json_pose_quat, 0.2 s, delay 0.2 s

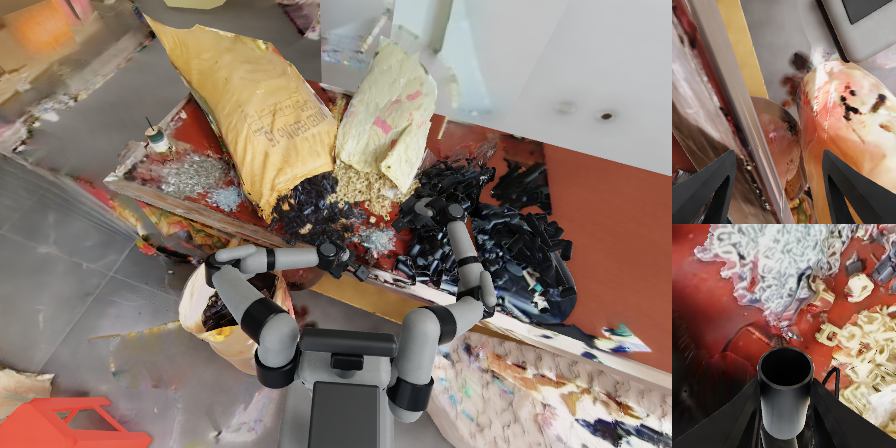R 565 -195 85, 20 26 -94, 65 69 33, 31. L 359 34 43, 0 1 -100, -86 51 0, 55. Camera -163 20 1174, 53 3 -85, 7 -100 1
{"right": {"position": [0.565, -0.195, 0.085], "rotation": [0.046, 0.361, 0.918, 0.161], "gripper": 0.031}, "left": {"position": [0.359, 0.034, 0.043], "rotation": [0.003, -0.493, 0.870, 0.003], "gripper": 0.055}}

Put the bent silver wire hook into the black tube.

{"right": {"position": [0.565, -0.206, 0.116], "rotation": [0.003, 0.544, 0.784, 0.300], "gripper": 0.025}, "left": {"position": [0.392, -0.068, 0.045], "rotation": [0.001, -0.310, 0.951, 0.002], "gripper": 0.030}}
